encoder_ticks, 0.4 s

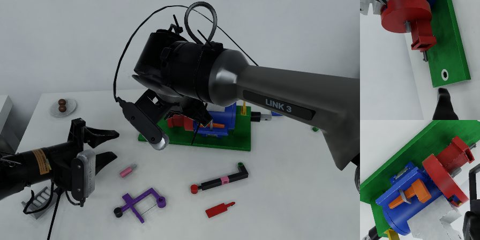R joints 53 125 -109 -35 63 -68, 408 37 163, 58 -6 -81, 63 66 40, 4. L joints 11 114 -38 69 -60 62, 377 186 76, 60 -70 -39, -35 20 -91, 43. Camera -12 20 547, 69 4 -72, 0 -100 -5
2647,3466,806,1651,2764,1272,4,2170,3348,1615,2832,1367,2751,43

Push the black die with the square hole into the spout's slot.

2680,3599,728,1369,2744,1104,0,2174,3359,1605,2837,1349,2764,44
